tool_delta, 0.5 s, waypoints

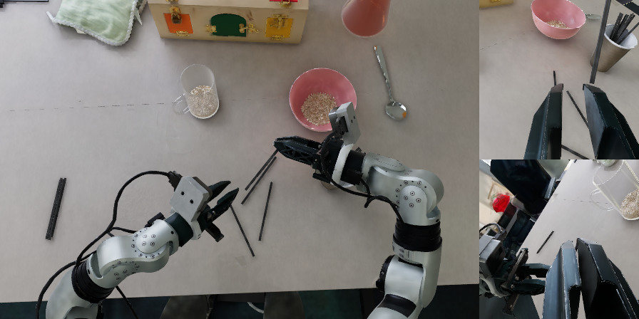R 61 657 182, -90 22 37, 40 76 52, 2. L -25 721 120, 68 39 61, 72 -23 -66, 16. Camera 860, -1 97 23, 100 1 0

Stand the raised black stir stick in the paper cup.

R521523430480506474498 L458495544511485505501
